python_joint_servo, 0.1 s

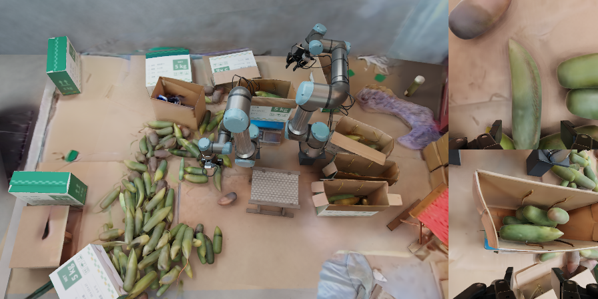R joints 79 -95 103 -86 -69 -11, 434 -64 470, -11 40 -91, 7 92 39, 50. L joints 170 -81 160 -158 -90 88, -99 426 116, -3 -18 -98, 13 98 -18, 73. Camera -949 364 2039, 45 0 -89, 0 -100 0
right.servo_j([1.373, -1.663, 1.796, -1.500, -1.198, -0.188])
right.gripper.move(0.050)
left.servo_j([2.974, -1.412, 2.785, -2.765, -1.573, 1.540])
left.gripper.move(0.073)

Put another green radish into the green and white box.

left.servo_j([2.977, -1.401, 2.791, -2.778, -1.572, 1.536])
left.gripper.move(0.074)
